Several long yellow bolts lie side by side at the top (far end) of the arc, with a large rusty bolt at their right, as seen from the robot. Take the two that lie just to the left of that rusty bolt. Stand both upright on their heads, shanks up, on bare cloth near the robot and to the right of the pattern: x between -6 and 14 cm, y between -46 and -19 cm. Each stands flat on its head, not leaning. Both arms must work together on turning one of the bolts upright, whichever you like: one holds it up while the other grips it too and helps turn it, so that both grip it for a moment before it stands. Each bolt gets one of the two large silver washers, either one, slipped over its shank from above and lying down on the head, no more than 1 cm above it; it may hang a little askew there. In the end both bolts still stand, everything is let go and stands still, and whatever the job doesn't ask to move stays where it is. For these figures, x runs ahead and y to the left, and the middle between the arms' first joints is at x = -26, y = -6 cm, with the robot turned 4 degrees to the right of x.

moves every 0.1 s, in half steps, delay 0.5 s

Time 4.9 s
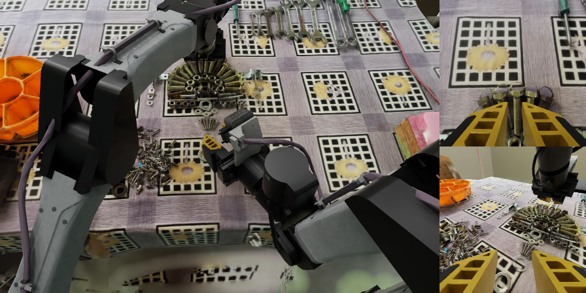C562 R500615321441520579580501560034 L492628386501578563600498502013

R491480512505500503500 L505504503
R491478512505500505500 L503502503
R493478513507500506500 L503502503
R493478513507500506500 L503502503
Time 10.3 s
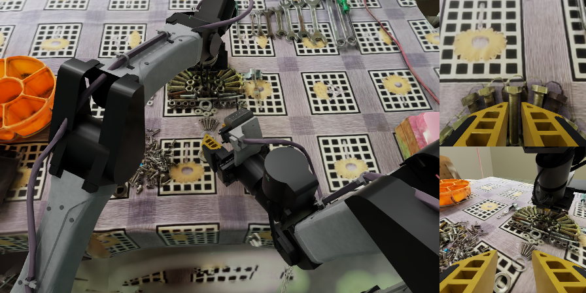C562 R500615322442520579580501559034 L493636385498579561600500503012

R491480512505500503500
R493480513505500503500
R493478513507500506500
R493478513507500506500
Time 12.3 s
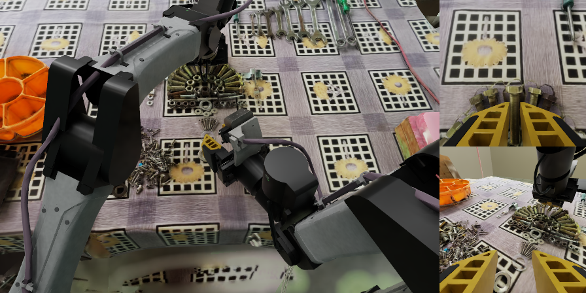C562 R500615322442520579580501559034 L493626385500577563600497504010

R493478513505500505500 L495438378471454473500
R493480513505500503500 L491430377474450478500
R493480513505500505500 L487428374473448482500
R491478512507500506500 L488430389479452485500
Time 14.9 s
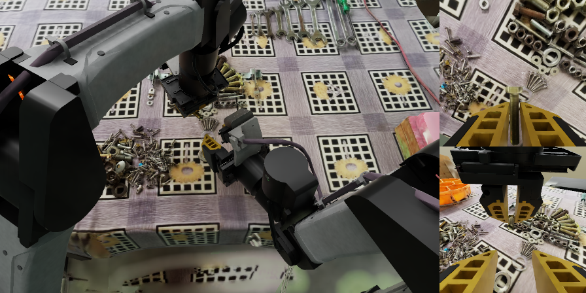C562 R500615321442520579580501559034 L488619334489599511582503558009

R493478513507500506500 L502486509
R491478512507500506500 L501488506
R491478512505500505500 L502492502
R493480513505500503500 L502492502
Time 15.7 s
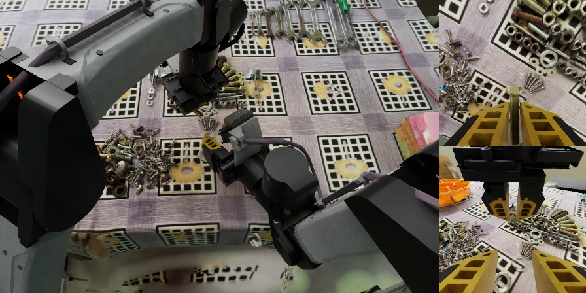C562 R500615322442520579580501559034 L488618334488599513582502558009

R491480512505500503500 L500492502
R493480513505500503500 L500492502
R482482527505500505500 L500494502
R470484541505502505500 L502494502
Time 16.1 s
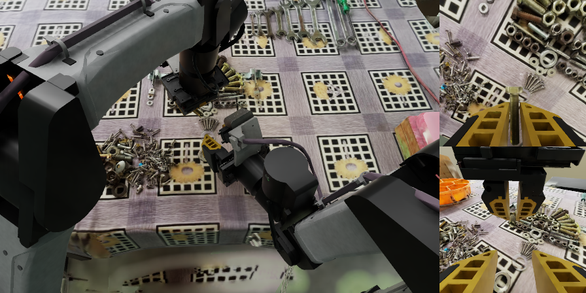C562 R500615322442520579580501559034 L488618334488598513582502558009

R462490549 L500494502
R463494547502502502500 L502494502
R470494541 L502494502
R476490536 L502494502
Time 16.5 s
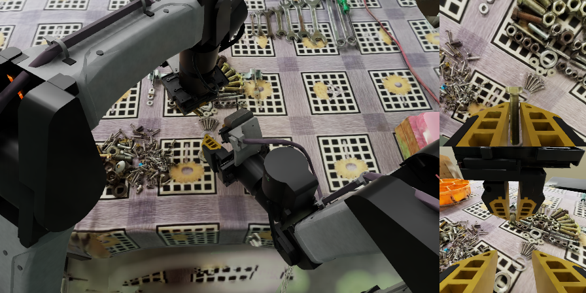C562 R499614322442520579580501559034 L488618334488598513582502558009

R479488528 L502494502
R483488523 L502494502
R488486518 L502494502
R490486516 L500494502
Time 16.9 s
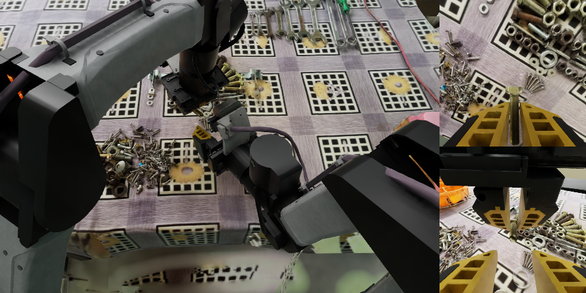C562 R495616328442521579580501560034 L488618334488598513582502558009

R491488514 L500494500
R491488514 L500494500
R491486512 L500494500
R491484512 L500494500
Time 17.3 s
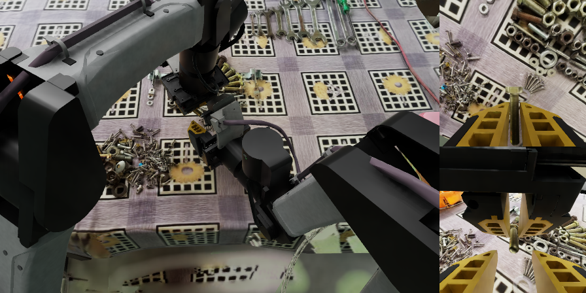C562 R493616330442520579580501559034 L488618335488598513582502558009

R491484512 L500494500
R491484512 L500494500
R491484512 L500494500
R493488511 L500496500
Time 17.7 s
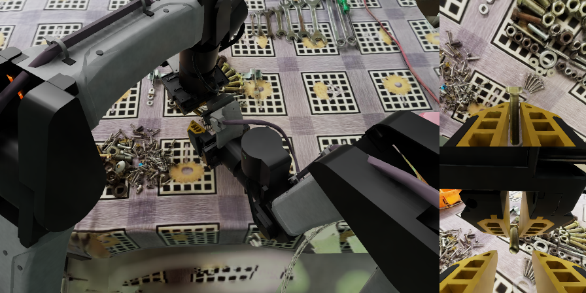C562 R493616330442521579580501559034 L488618335488598513582502558009

R496494507 L500494500
L500496500
L500496500
L500496500
L500496500
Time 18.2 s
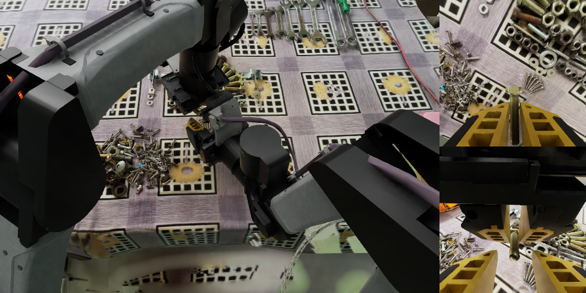C562 R492615332442519579581501559034 L488618335488598513582502558009

L500494500
L500496500
L500496500
L500496500
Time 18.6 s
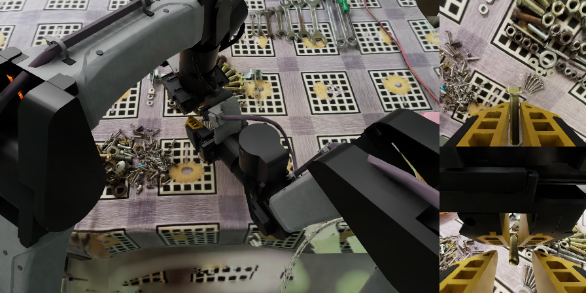C562 R492614332442518579581501559034 L488618335488598513582502558009

L500496500
L500496500
L500496500
L500496500
L500496500
L500496500
R500500500498500502465 L500496500
R500500500498500502465 L500496500
R500500498500500500490 L500496500
R500498498500500500491 L500496500
R500498498500500500491 L500496500
R500498498500500500491
R503500497496500499491 L500496498497500497500
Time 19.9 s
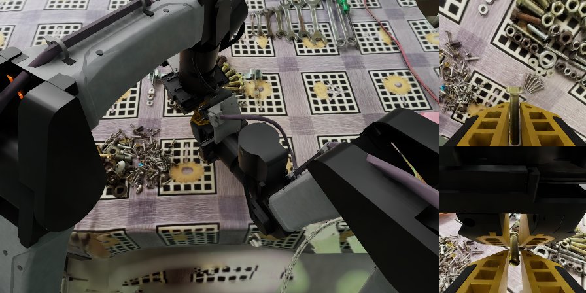C562 R492615332442519579581501559010 L488618335488598513582502558009

R503500495493500496491 L503498495493500494500
R506500491487500493491 L506500491488500489500
R509504488484500490491 L510504490483500486500
R514506485480500487491 L515510487479500483500
R516512483479500485491 L520516486476500480500
R518518484479500485491 L520524484474500480500
R516518483479500485491 L520524486474500480500
R516518485483500486491 L519522488477500483500
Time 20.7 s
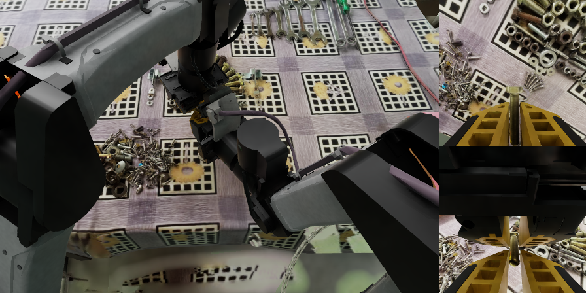C562 R491613331442523578581502559010 L488616334490599511581501558010

R513516487486500489491 L519520490481500483500
R513518489490500492491 L514518493486500489526
R510518490494500492491 L512518494488500491526
R509508496 L509520496489500493515
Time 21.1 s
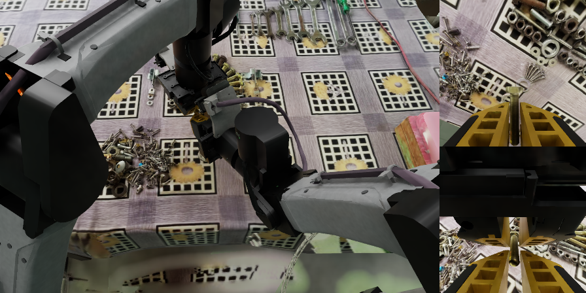C562 R493613330444536575581503559009 L489616332497600501581501558010

R507502497 L506526493488500497500
R507502497 L504530493488500497500
R507500497 L502530492488500497500
R509502498 L487506511498500508500
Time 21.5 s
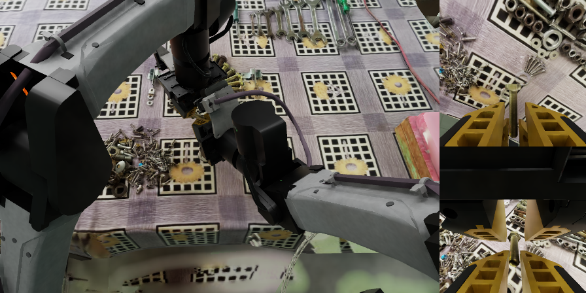C562 R494615328446544572581503559009 L491615331502600498581499558034

R508500500 L472482533513500517500
R509502498 L496494573529500507500
R507502497 L517526598535500498500
R525504508491506494491 L526550614536514496500
R543506518482512490491 L521564617533528499500
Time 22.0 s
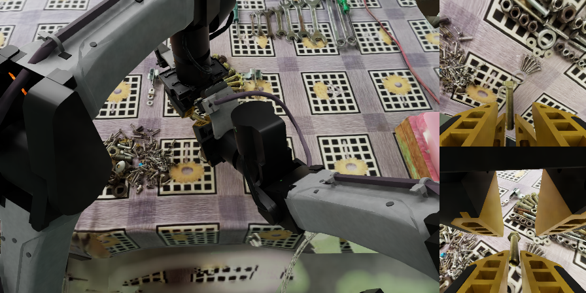C562 R494615328446544572581503559009 L491614332503600499581498558035

R575488531474522488491 L506580610528544512491
R593456543474528490491 L488586600525552524491
R610440539471534491491 L473584592524558532495
R616440530469536491491 L468582587524560538500
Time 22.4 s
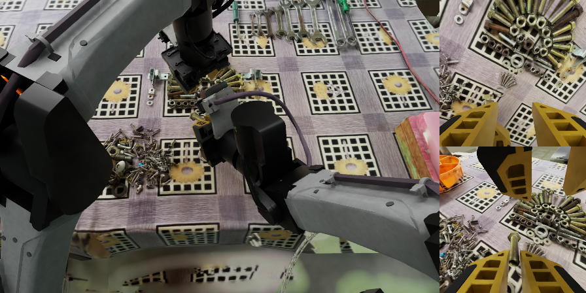C562 R494618327447548570581503559009 L496608348508596526581479555035

R622450521469536491491 L463588582523560544500
R628458516469538491491 L460594579522558550500
R632470513467540491491 L459598563513552550500
R636486514466540488491 L462598551510546547500
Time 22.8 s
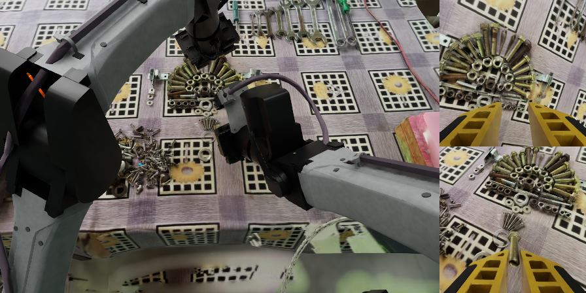C562 R510622329465573559589506545009 L499611367514588546591470530027

R623500509468536489491 L480590532502532535500
R608506502472530490491 L498582516497522524500
R562504508485516493491 L511580507494514517500
R525506518497504495491 L517578506493510511500
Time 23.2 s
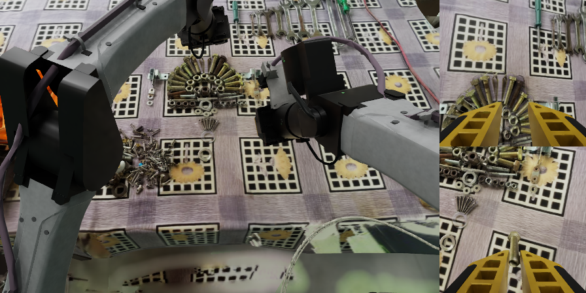C562 R532618328484589543597507523010 L495614382513579560599483500026

R500510518 L520570502494510509500
R495512515500496498491 L520566500494508507500
R496508518 L513562499492506506500
R495502515502496498491 L506560499492506506500
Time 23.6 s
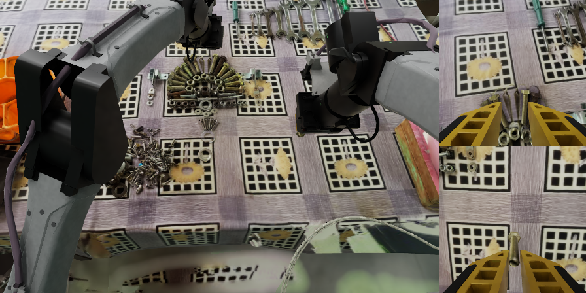C562 R550620327496596527600503504010 L493619386511577563599495488026

R497498514 L502560498490504506500
R499494512 L500560498490504506500
R499494512 L500562498490504506500
R499494512 L499564496490504506500
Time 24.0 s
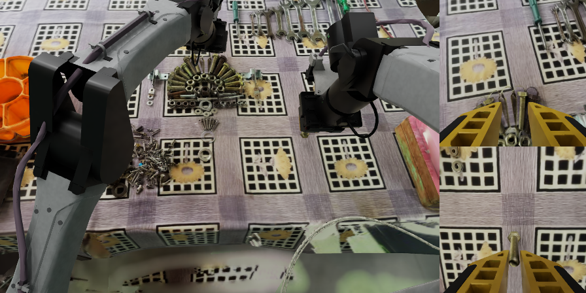C562 R550623328497597524600502504010 L496621387512577563599497486026

R500494510 L499564496490504506500
R500494510 L499564496490504506500
R500494510 L499564494488504508500
R500494510 L499566494488504508500
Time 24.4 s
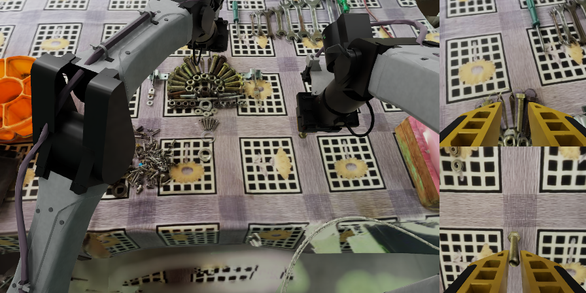C562 R549623329497597524600502504010 L496621387512576564599497486026

R500494510 L499564496488504506500
R500494510 L501564496490504506500
R500496508 L501564496490504506500
R499498504 L499564496490504506500
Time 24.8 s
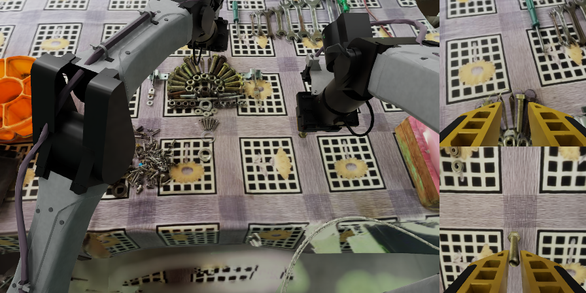C562 R549623329497597524600502504010 L497620387512576564599497486026

L499564496490504506500
L499566494488504506500
L499566494488504506500
L499566494488504506500
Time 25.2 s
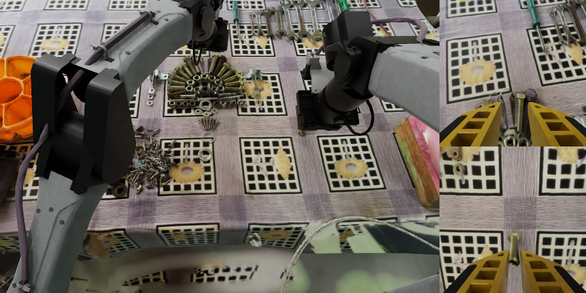C562 R549622330497597525600502504010 L496620387512576564599497486026

L499566494488504506500
L499566494488504506500
L499566494488504506500
L499566494488504506500
L499558494490504506500
L501538494493504505500
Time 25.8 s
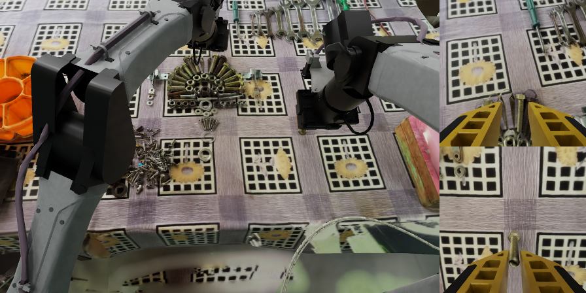C562 R549622330497597526600502505010 L496620388512576564599497486026

L501516496
L500506498
L500506498
R501506496498500500491 L500506498
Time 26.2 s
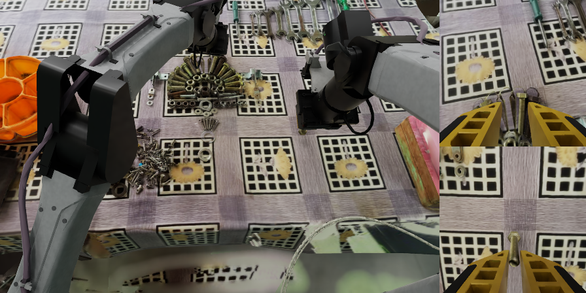C562 R549622330497597526600502505010 L496626387511578561599498485026

R501510494496500499491 L500506498
R500516490 L500506498
R501520488494500501491 L501506496
R501524486492500500491 L500506498
